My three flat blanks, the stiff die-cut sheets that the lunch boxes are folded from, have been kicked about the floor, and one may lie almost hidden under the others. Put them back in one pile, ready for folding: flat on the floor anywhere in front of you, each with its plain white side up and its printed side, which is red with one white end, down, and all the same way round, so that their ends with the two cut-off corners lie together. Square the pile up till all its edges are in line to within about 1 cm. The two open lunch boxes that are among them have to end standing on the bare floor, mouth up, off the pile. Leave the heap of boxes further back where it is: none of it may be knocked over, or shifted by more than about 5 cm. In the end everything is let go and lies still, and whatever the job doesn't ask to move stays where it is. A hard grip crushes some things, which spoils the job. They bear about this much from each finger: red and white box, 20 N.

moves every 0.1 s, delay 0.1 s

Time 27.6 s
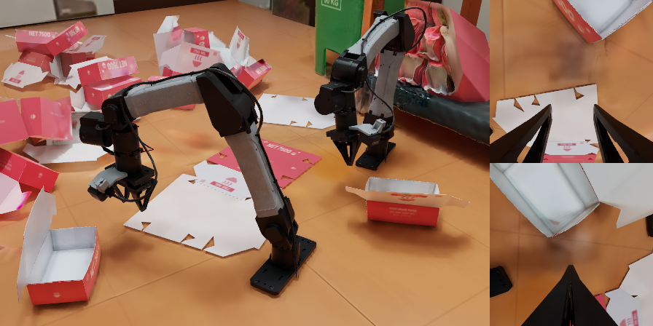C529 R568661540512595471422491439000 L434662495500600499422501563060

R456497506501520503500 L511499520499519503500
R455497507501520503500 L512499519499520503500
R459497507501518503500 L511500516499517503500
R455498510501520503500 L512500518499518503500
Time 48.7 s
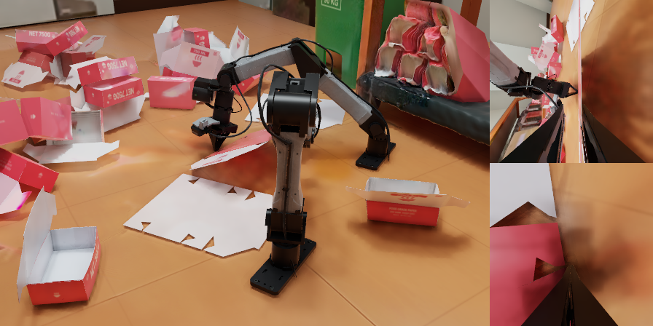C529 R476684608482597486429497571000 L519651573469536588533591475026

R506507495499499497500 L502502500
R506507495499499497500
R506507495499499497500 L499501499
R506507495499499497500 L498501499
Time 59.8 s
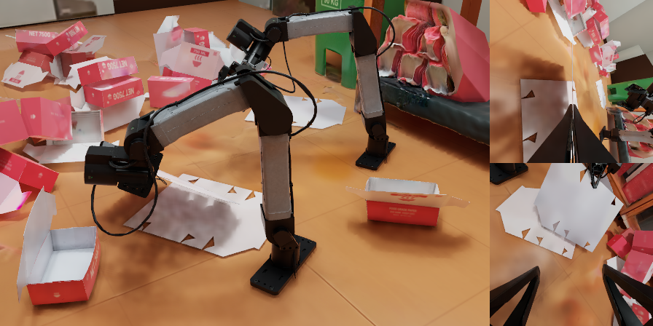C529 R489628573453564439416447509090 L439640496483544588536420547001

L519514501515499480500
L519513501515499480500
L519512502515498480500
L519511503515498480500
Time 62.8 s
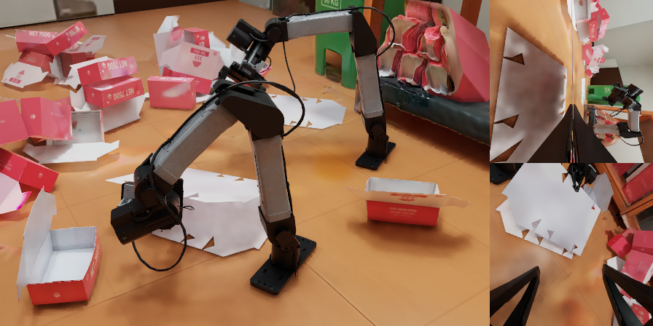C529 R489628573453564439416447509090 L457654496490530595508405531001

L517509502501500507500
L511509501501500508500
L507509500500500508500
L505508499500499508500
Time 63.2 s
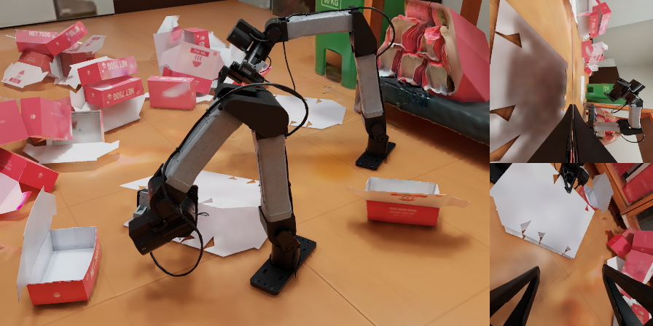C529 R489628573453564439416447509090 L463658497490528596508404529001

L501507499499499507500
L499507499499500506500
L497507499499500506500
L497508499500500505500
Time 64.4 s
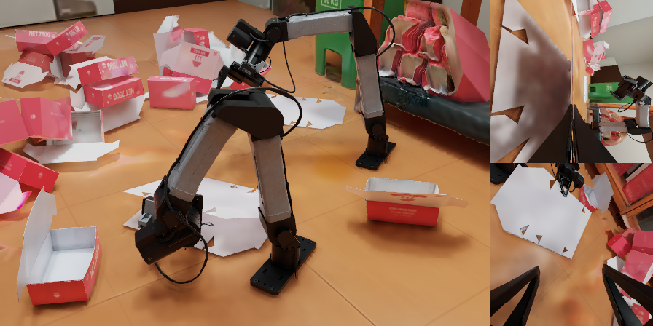C529 R489628573453564439416447509090 L464663497489527596512405529001

L498499499
hold
hold
hold
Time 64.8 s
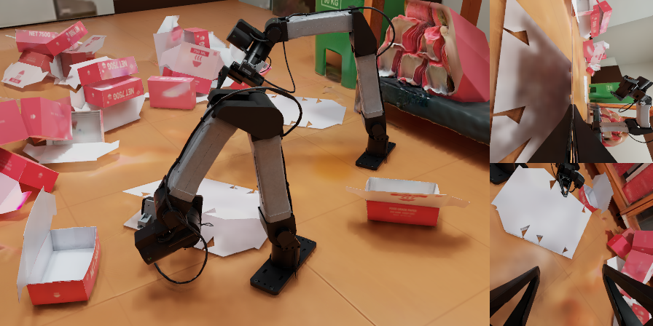C529 R489628573453564439416447509090 L463663497488527595513405529001

hold
L500498500500500501516
L500497500500500501516
L500496501500500501512
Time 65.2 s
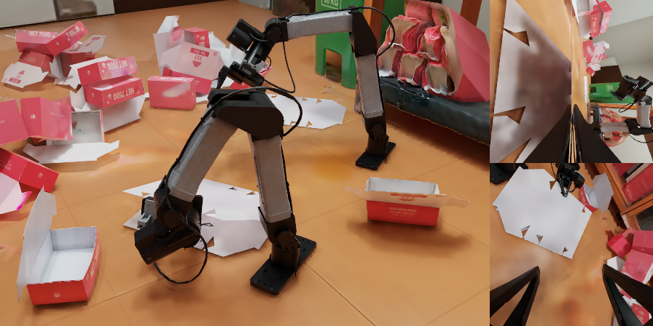C529 R489628573453564439416447509090 L463663497488527595513405529016

L500495502
L500497502500500500505
L501499502499500500505
L501503501497500500500
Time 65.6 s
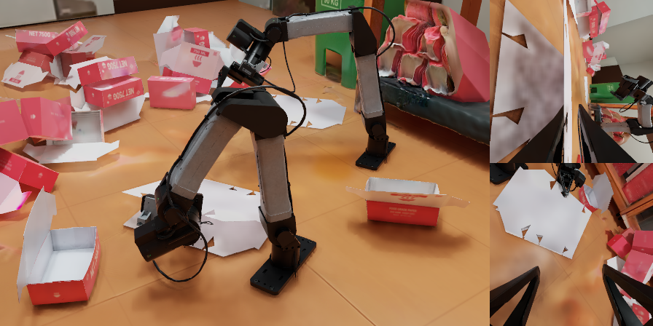C529 R489628573453564439416447509090 L463662496487528595515406529020

L501507501495500501500
L502511501493500501500
L502515500491501501500
L502517499490501501513
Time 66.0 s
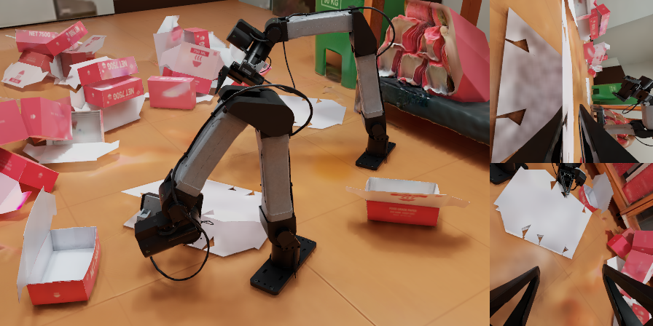C529 R489628573453564439416447509090 L462662496484530594518407533020

L502519499489501501513
L503519500488501501512
L502518500488501502506
L501517500487501502500
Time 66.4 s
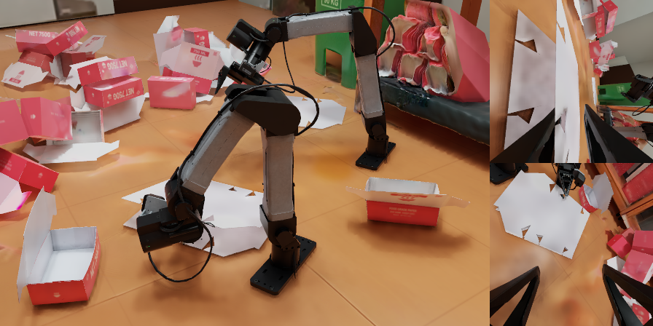C529 R489628573453564439416447509090 L463665496483537591521411540038

L501517499487501502500
L501517499488501502500
L500517498488501502500
L500517498489500502505
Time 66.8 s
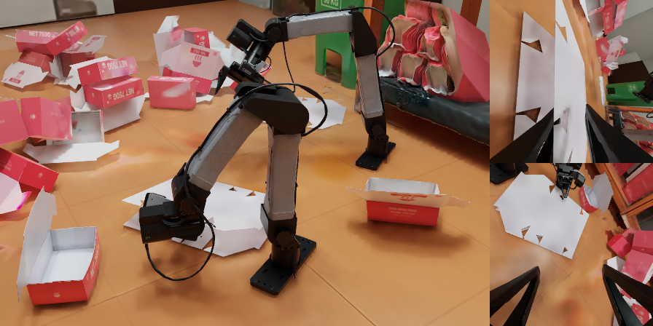C529 R489628573453564439416447509090 L463667496482544588524415547038

L500517497489500502505
L500517497490500501500
L499517496491500501500
L499517497491500501500
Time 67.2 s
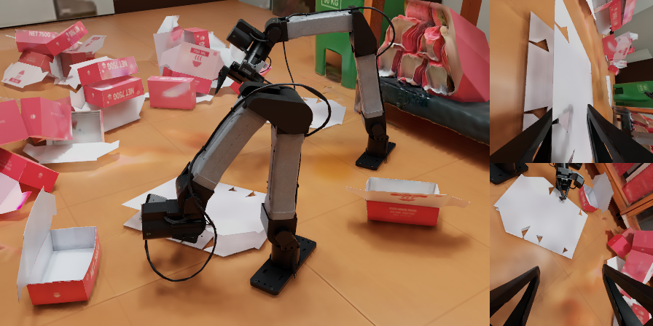C529 R489628573453564439416447509090 L462670495481549585526419553042

L500517497492500501500
L500515497493500500500
L500513497494500500500
L500511498494501500500
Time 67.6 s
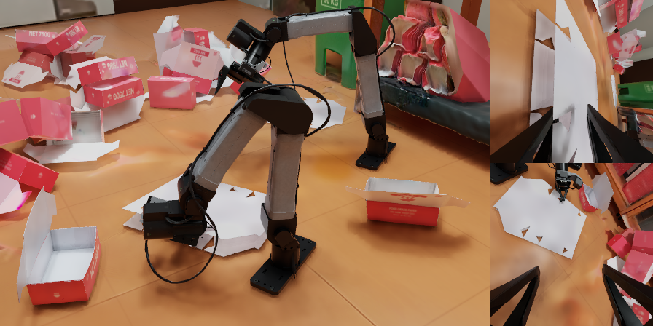C529 R489628573453564439416447509090 L462672495480552583527421556042

L500511498495501499500
L499510494496501499500
L497509490496501499500
L493508484496501500500
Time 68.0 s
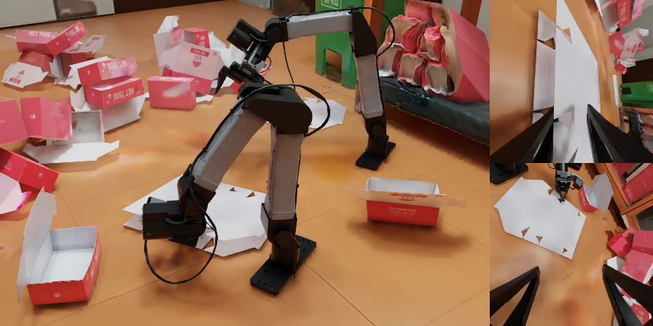C529 R489628573453564439416447509090 L462673494480553583527422556042

L490506479496501500500
L492500479497501499500
L495495481497502498500
L499483485497503498510
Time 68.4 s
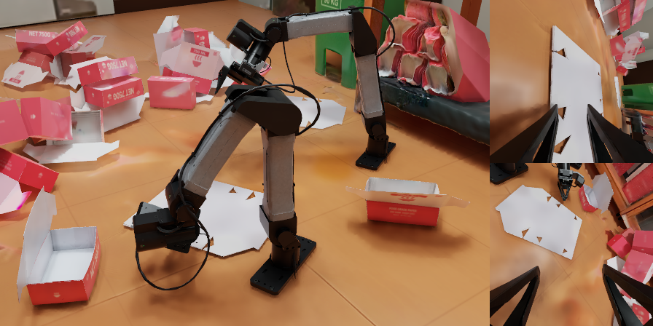C529 R489628573453564439416447509090 L457672487477553582528423558042

L501474487497503497510
L505467492498503496514
L507462495498502496509
L509468498498502495505
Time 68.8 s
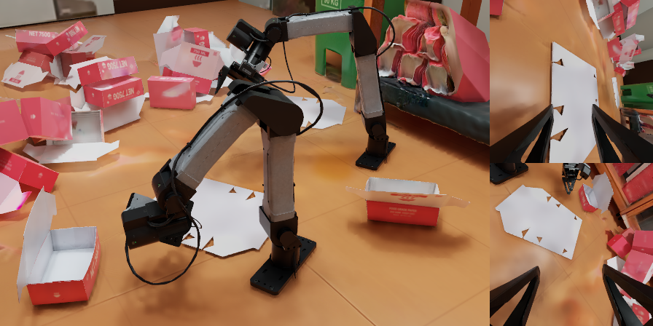C529 R489628573453564439416447509090 L455661484477553582530424558060

L510477499498502495500
L510491500498502494500
L508499500498501494500
L506502499497501496500
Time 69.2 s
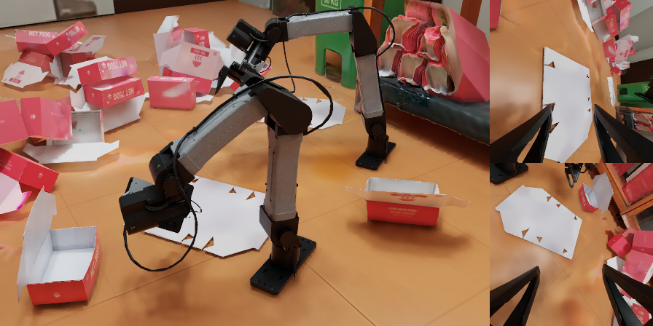C529 R489628573453564439416447509090 L456654484479553582529423557060

L504502498497501497500
L503502498497501498500
L502502498497501498500
L501502498497501499500
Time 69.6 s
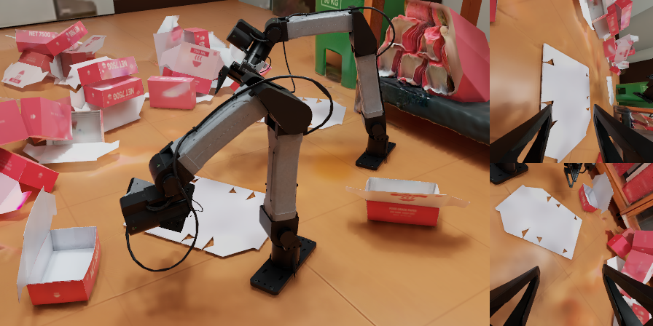C529 R489628573453564439416447509090 L457655484480554582527423558060

L501502498
L501501499
hold
hold
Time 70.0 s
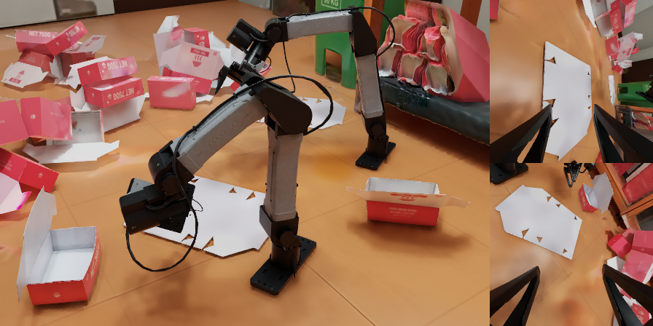C529 R489628573453564439416447509090 L457655483481556581527424559060

hold
hold
R498500507499502500488 L500502506498502500489
R496501515498503500488 L501503511496504501489
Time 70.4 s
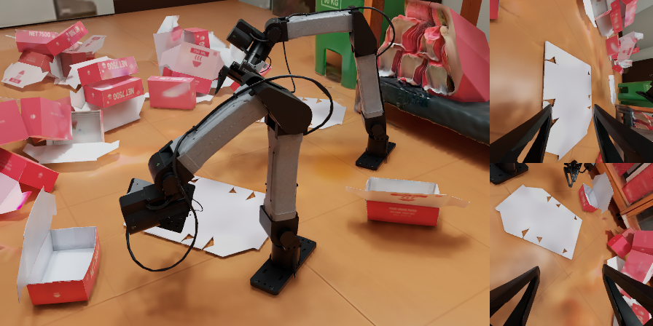C529 R489628573453564439416447509085 L457655483481556581527424559056

R493501528497506500481 L502506519493506500481
R490502539495509500487 L503508526490508500487
R489503541495509500493 L504511528489508499493
R489502540494509500487 L504514530488507498487
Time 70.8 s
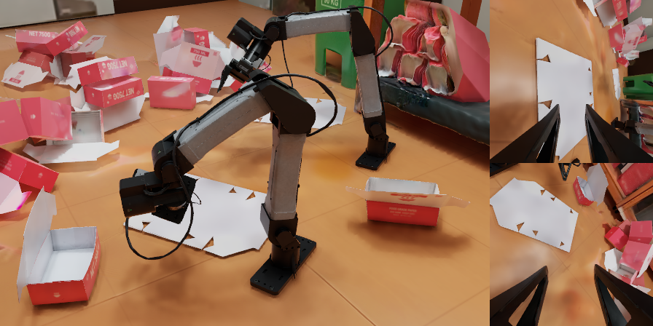C529 R487629585447563443417447518066 L459655491489562577536430562038

R489502539493509501488 L503516531487506498487
R489499539493509501494 L502516533486505498493
R491497528494507502500 L500513523489502498500
R493497529494507502487 L499512525489501498488
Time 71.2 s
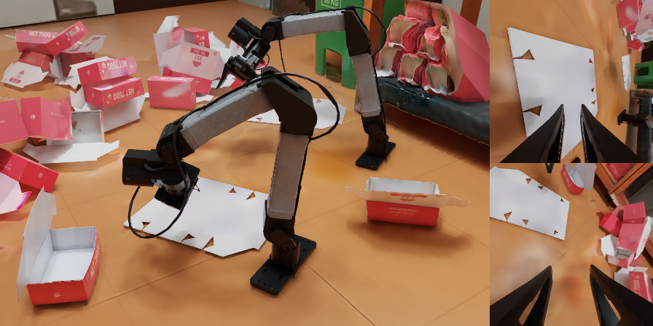C529 R485631599442561447419449530055 L462658503499571570543437565025

R493495532494508502487 L499510529488500499488
R494496538494509502493 L500509538487502500493
R494497532495507502500 L496506530490500501500
R495495532495507503488 L493504529491498501487
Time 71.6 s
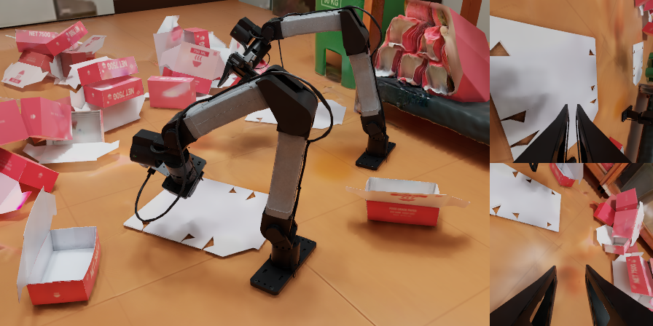C529 R484633611437560450422451539042 L466660514506579561547444568013

R496493533495507503488 L495507531490497500487
R496492539494509504493 L499508540489499500500
R496492532495507503500 L499507532491498500500
R497493533495507503488 L499506530491496500500
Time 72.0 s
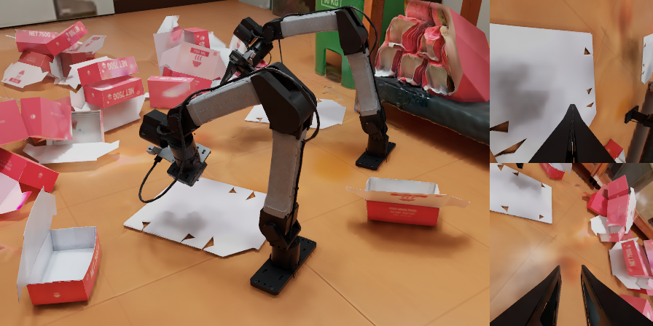C529 R484634623432558455427452548030 L468660525509584553550450571000

R498492534495507504488 L501506532490496500500
R500493539495508504493 L505506539489497500500
R500493532496507504500 L505507532491497500500
R501493533496507504490 L507508528490496499500
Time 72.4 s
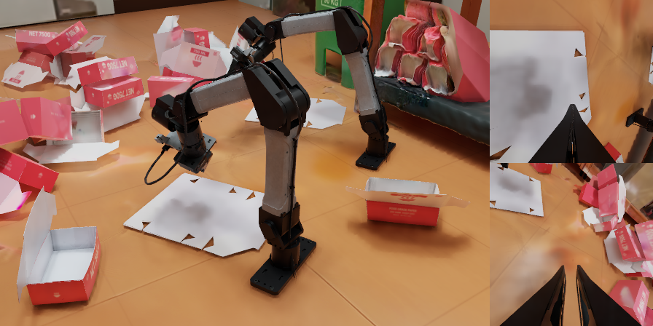C529 R486635634428556459432454556018 L472660536510589545553457573000

R502492534496507504490 L511508528489495499500
R504493539496508504495 L515508535488496499500
R502493532496507504500 L513508527490497500500
R505493533496507504493 L514509524489496500500
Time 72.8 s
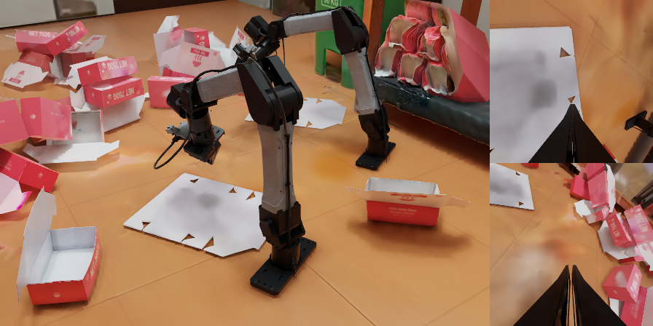C529 R488635646424554464438455564006 L477660546511592537554463576000

R506493533496507504494 L516509524488495501500
R508493539496508504500 L520508530487496501500
R506493532497507504500 L518508524489496501500
R508493533497507504500 L519509520488495501500
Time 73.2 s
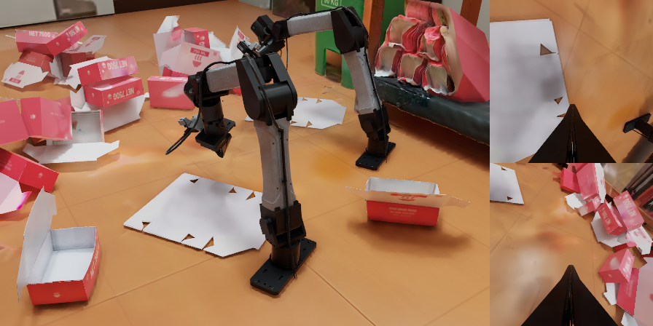C529 R492636657420553470444456571000 L485660556511595529556470577000

R509493533497507504500 L521509519487495502500
R511494538497508504500 L525509524486496503500
R509494531497507504500 L522510519488497503500
R511494532498507504500 L523510515487496504500
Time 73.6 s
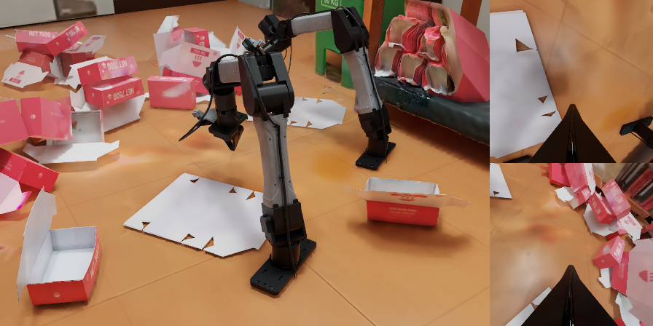C529 R497637668418552476452457576000 L493660565509597520557478579000

R512493532498507504500 L524510513486495505500
R515494537497508504500 L527509518485496506500
R512494530498506504500 L523510513487497505500
R515494531498507504500 L518514506488496505500
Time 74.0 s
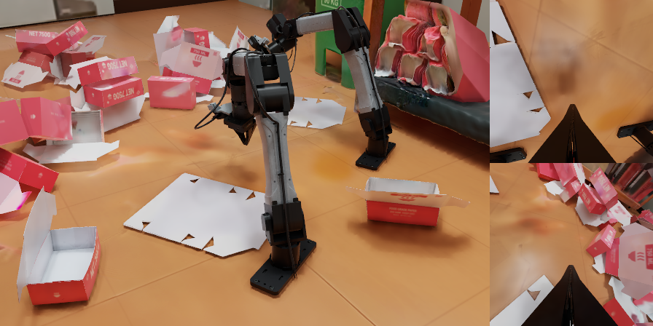C529 R502638679415550483459458581000 L503659572506599512559487580000

R516494530498507504500 L513517500488495505500
R519493535498508505500 L512518503489495506500
R514494529499506504500 L510518504491497505500
R517494530499506504500 L507519501493497504500
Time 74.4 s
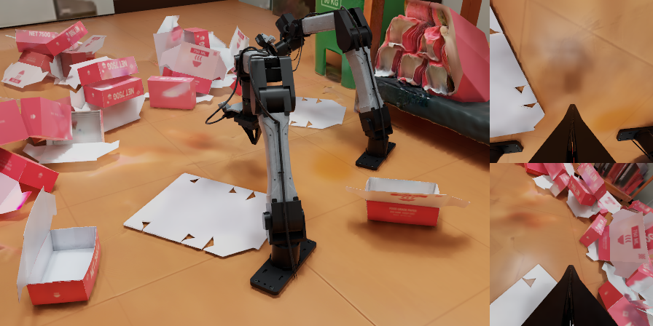C529 R509638688413549490467459585000 L507661574503600504558495581000

R518493530500506504500 L501519497494497503500
R522493533500508504500 L497519498496497503500
R518494527500506504500 L497520498496497503500
R520494528500507504500 L497520498496497503500
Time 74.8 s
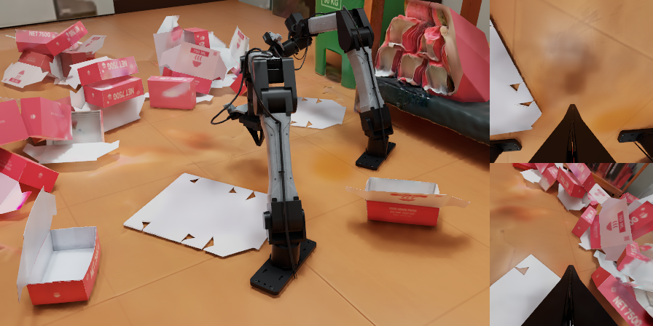C529 R516639698412548497475459588000 L509662574503600502558496581000

R521494528500507504500 L497518499496497503500
R525494532500508504500 L496517500497497503500
R520493527500506503500 L496517500497497503500
R522494527501506503500 L497517500497497502500
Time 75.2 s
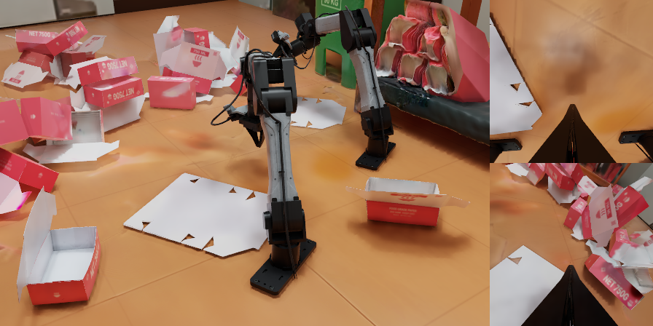C529 R525640706412547505483459590000 L508663574502600502558497582000

R524495525501507503500 L497515499497498502500
R529496527501508502500 L498510500
R522496523501506502500 L499503500
R525497524502507502500
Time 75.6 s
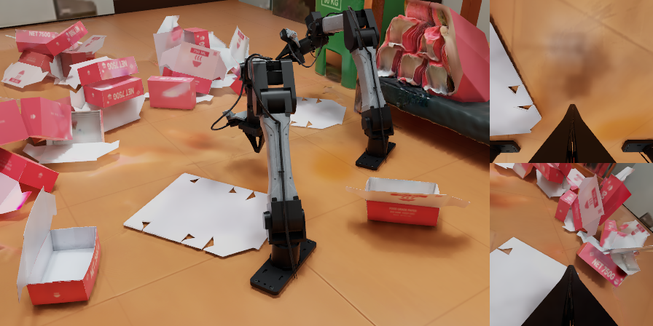C529 R534640714413547513491459591000 L508667573500600499556501583000

R527498525502508501500
R532497528503509500500
R526498524502508500500
R528499525503509498500
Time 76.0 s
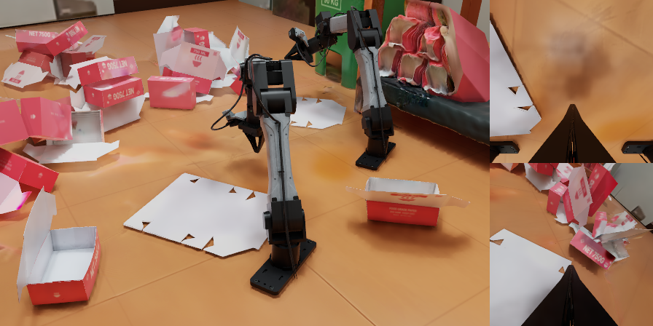C529 R543640720414547520498458591000 L507667573500600499556501583000

R530500525504510496500
R535500529506512494500
R527500523505509495500
R529504525505511492500
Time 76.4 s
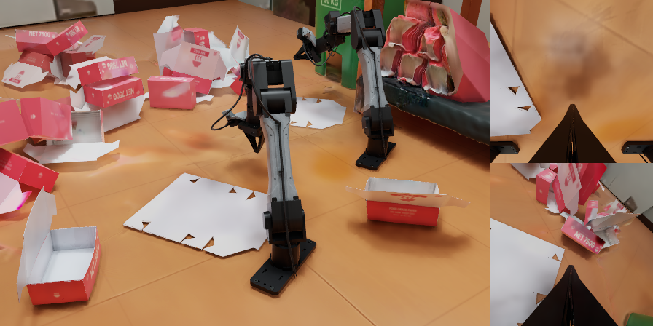C529 R552641726419550529505456590000 L507667573500600499556501583000

R530507527505513488500
R524506523505511489500
R521511521502513486500
R519517519500515484500
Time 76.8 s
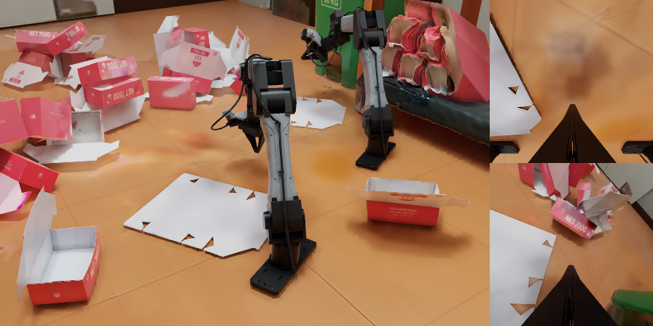C529 R559644731428557539510453588000 L507667573500600499556501583000

R515524518496517482500
R513529515493519481500
R507532512490520482500
R505533508488521483500
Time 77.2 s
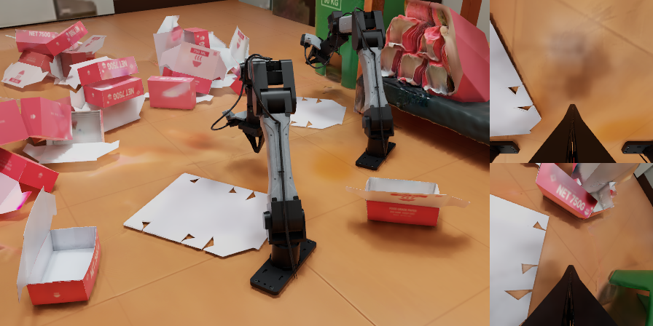C529 R563652735446571545515455588000 L507667573500600499556501583000

R505533506488523483500
R506532505488524483500
R503531501489523482500
R499530497490523482500
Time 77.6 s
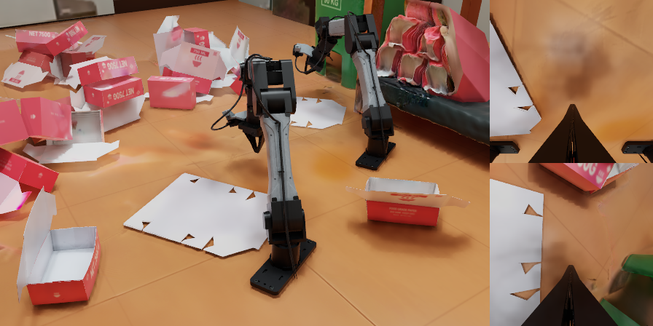C529 R562663736467584544525463590000 L507667573500600499556501583000

R495530493492520483500
R493530492494517484500
R498529496496513489500
R503526500499510493500
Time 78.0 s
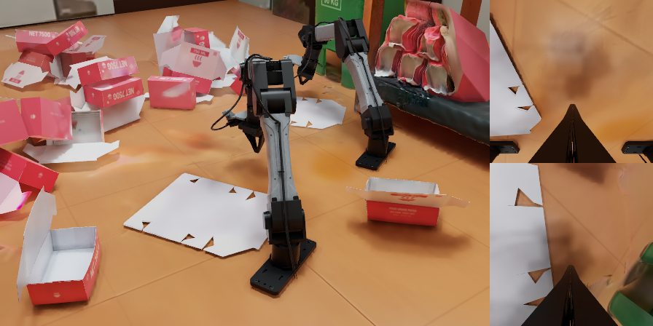C529 R558674732486591539531467589000 L507667573500600499556501583000

R506517504501507496500
R506515505502505498500
R503515506502504499500
R502516505502503499500
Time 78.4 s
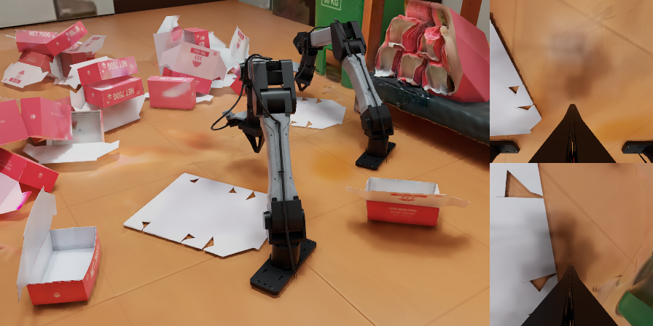C529 R558678732490592539533466588000 L507667573500600499556501583000

R502513505502503499500
R502512505
R501511505
R501511505
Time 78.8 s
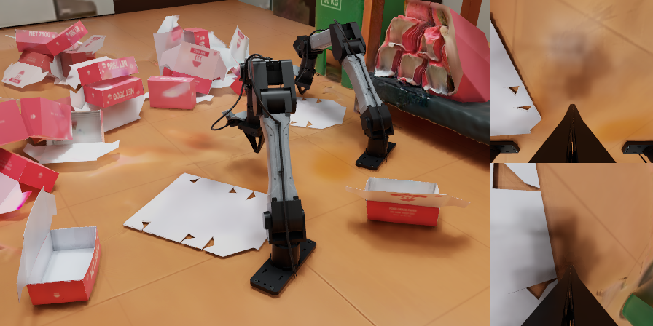C529 R559681732491592539534466588000 L507667573500600499556501583000

R501512504
R502513504
R502511503
R502510503
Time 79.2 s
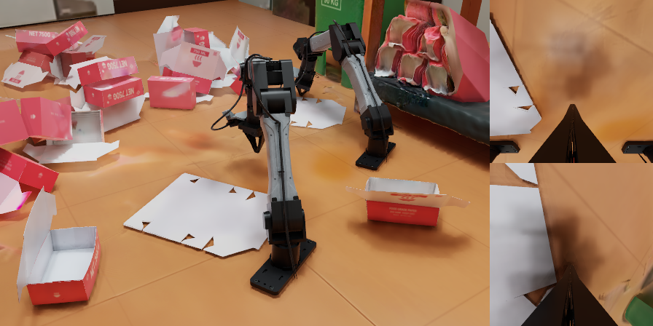C529 R558683733491591540534465587000 L507667573500600499556501583000

R502510501
R502510500
R502510499
R502510499
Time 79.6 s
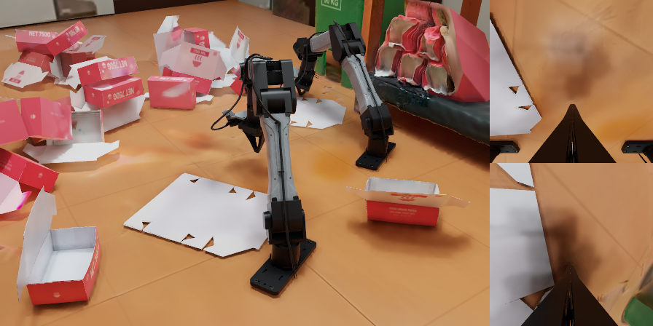C529 R558683733491590541534464587000 L507667573500600499556501583000

R503510499
R503510499
R502510498
R502509497
R502509496
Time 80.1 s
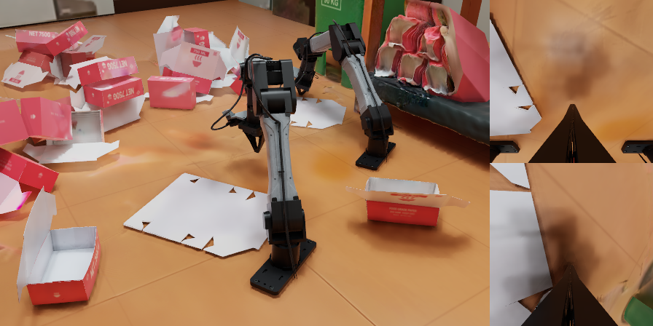C529 R558683734491590543536463586000 L507667573500600499556501583000

R502509496497500499500
R502509495497499499500
R501509495497499499500
R501509495497499499500
R502508493497499499500
R503507491497499499500
R503505485497499499500
R504504479496499499500
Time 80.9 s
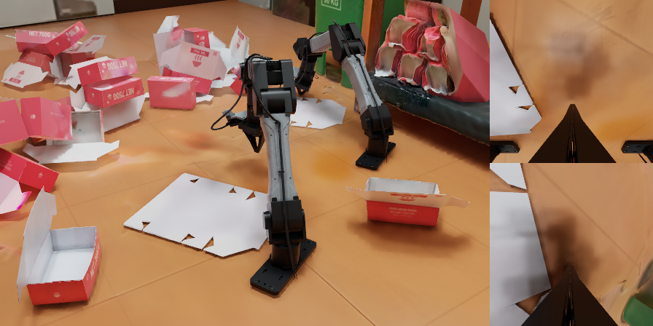C529 R558683735491589545536461585000 L507667573500600499556501583000

R503503475496500499500
R503502469494500498500
R501502464493500497500
R498502462492499497500
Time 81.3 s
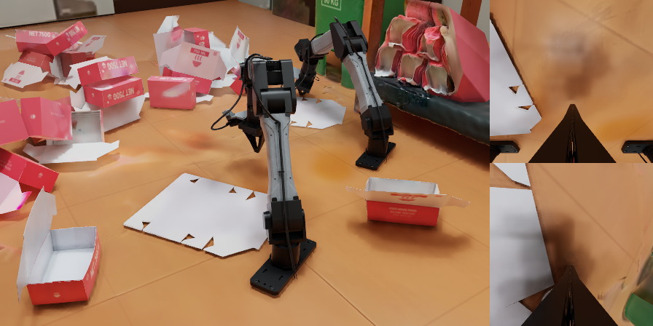C529 R559683732491587548537459583000 L507667573500600499556501583000

R494502459492499498500
R492502456492499499500
R490502453492499499500
R489502453492498500500
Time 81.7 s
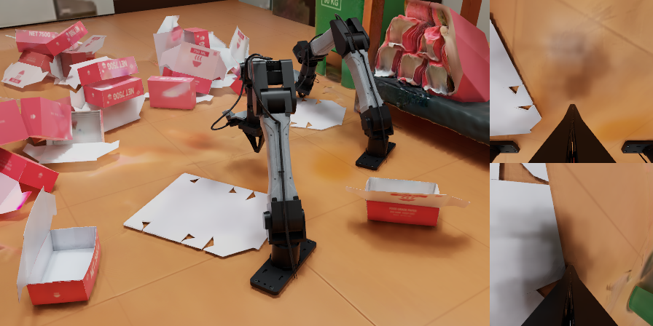C529 R558683724492588547537458583000 L507667573500600499556501583000

R488502454493498500500
R488502454493498500500
R488502454493498500500
R488502454493498500500
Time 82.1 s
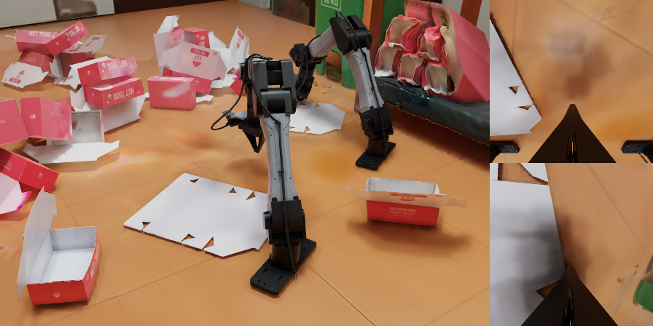C529 R555683715493588548536458583000 L507667573500600499556501583000

R489502454492498501500
R489502454492499501500
R489502454492499501500
R489502453492498500500
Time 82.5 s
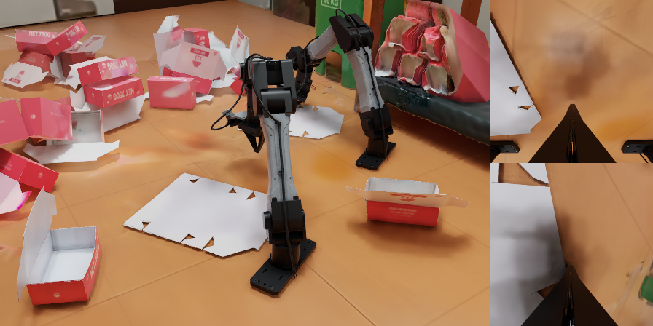C529 R551683706493588548537458583000 L507667573500600499556501583000

R489501453492498500500
R489501453492498500500
R490501453492498501500
R491501453492498501500
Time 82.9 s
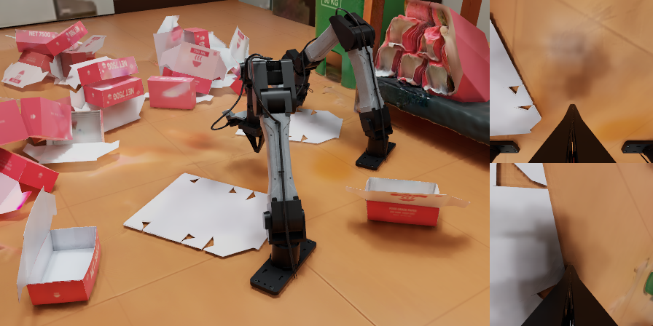C529 R548683697493588548537458583000 L507667573500600499556501583000

R491501453493498501500
R491501454493498501500
R490501454493498501500
R491501454492499501500
